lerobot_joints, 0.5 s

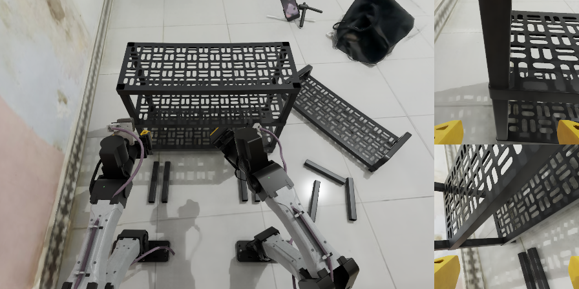R joints 28 57 60 -36 0 66, 284 -69 279, 74 40 -54, -25 -59 -77, 73. L joints -1 49 44 -16 -3 -3, 320 226 270, 94 5 -35, 6 -100 2, 62. Camera -117 -35 940, 51 -1 -86, 0 -100 2
{"right_j1.pos": 27.6, "right_j2.pos": 56.7, "right_j3.pos": 60.0, "right_j4.pos": -35.7, "right_j5.pos": 0.1, "right_j6.pos": 66.0, "right_grip.pos": 78, "left_j1.pos": -0.7, "left_j2.pos": 48.7, "left_j3.pos": 44.5, "left_j4.pos": -16.4, "left_j5.pos": -3.4, "left_j6.pos": -2.8, "left_grip.pos": 66}

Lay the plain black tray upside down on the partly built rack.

{"right_j1.pos": 41.2, "right_j2.pos": 59.1, "right_j3.pos": 61.4, "right_j4.pos": -19.0, "right_j5.pos": 25.0, "right_j6.pos": 84.2, "right_grip.pos": 89, "left_j1.pos": 5.5, "left_j2.pos": 50.6, "left_j3.pos": 33.9, "left_j4.pos": 13.2, "left_j5.pos": 4.0, "left_j6.pos": 0.2, "left_grip.pos": 66}
